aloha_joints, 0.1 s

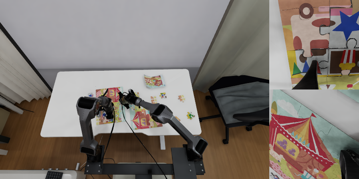R joints 50 156 -126 -3 34 108, 395 163 16, 31 36 -88, -75 -47 -46, 0. L joints -13 118 -49 5 24 -113, 292 243 16, 0 0 -100, 99 11 0, 71. Camera -142 33 1144, 50 2 -87, -1 -100 -2
[-0.219, 2.052, -0.860, 0.087, 0.425, -1.979, 0.71, 0.872, 2.724, -2.195, -0.058, 0.592, 1.885, 0.00]

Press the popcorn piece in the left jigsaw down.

[-0.220, 2.033, -0.861, 0.084, 0.444, -1.976, 0.79, 0.873, 2.739, -2.181, -0.058, 0.570, 1.898, 0.00]
